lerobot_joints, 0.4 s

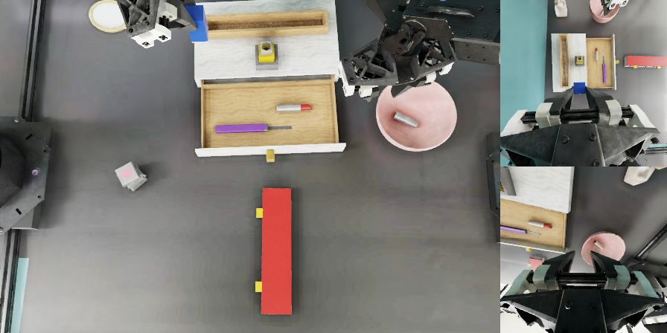R joints -26 0 29 2 63 48, 133 -183 109, -4 -1 -100, 25 -97 0, 33. L joints 39 -4 22 -23 49 47, 211 111 188, 3 -50 -87, -100 -6 0, 25. Camera -164 -9 804, 23 4 -97, 3 -100 -4
{"right_j1.pos": -26.4, "right_j2.pos": -0.2, "right_j3.pos": 28.8, "right_j4.pos": 2.3, "right_j5.pos": 63.2, "right_j6.pos": 48.0, "right_grip.pos": 50, "left_j1.pos": 38.8, "left_j2.pos": -3.7, "left_j3.pos": 21.9, "left_j4.pos": -22.5, "left_j5.pos": 49.1, "left_j6.pos": 47.3, "left_grip.pos": 39}

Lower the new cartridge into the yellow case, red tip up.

{"right_j1.pos": -24.9, "right_j2.pos": 1.8, "right_j3.pos": 26.9, "right_j4.pos": 3.3, "right_j5.pos": 60.1, "right_j6.pos": 66.8, "right_grip.pos": 51, "left_j1.pos": 38.8, "left_j2.pos": -3.7, "left_j3.pos": 21.9, "left_j4.pos": -22.5, "left_j5.pos": 49.1, "left_j6.pos": 47.3, "left_grip.pos": 23}
